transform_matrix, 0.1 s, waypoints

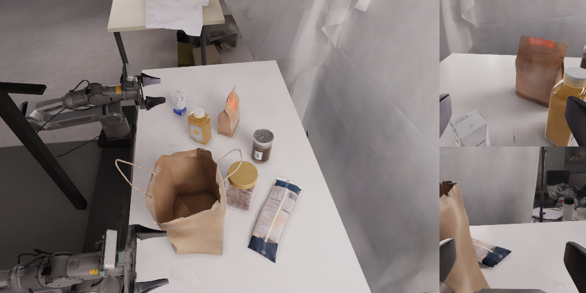R 186 -306 218, 100 -1 -4, -1 -100 -9, 100. L 183 328 193, 98 14 -15, 13 -99 -7, 100. Camera 289 -554 902, 9 63 -77, 99 -14 0
right matrix: 0.042 -0.015 0.999 0.186 -0.091 -0.996 -0.011 -0.306 0.995 -0.091 -0.043 0.218; gripper: 0.100
left matrix: 0.155 0.127 0.980 0.183 -0.050 -0.989 0.136 0.328 0.987 -0.070 -0.147 0.193; gripper: 0.100

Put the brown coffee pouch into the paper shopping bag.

left matrix: 0.155 0.127 0.980 0.187 -0.050 -0.989 0.136 0.327 0.987 -0.070 -0.147 0.198; gripper: 0.060
